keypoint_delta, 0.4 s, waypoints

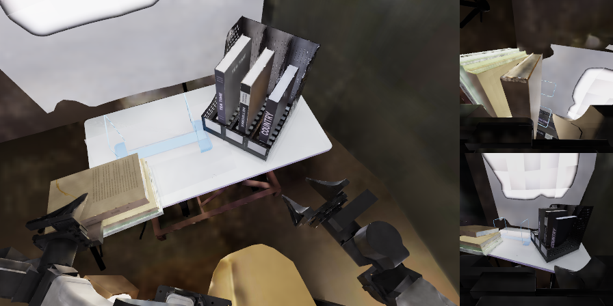R 165 579 184, -57 8 82, 82 0 57, 74. L -330 590 146, -18 40 90, -15 -92 37, 74. Camera 744, 0 90 44, 100 0 0

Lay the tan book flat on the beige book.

R500500500500500500500500500 L508513477498505500498504498
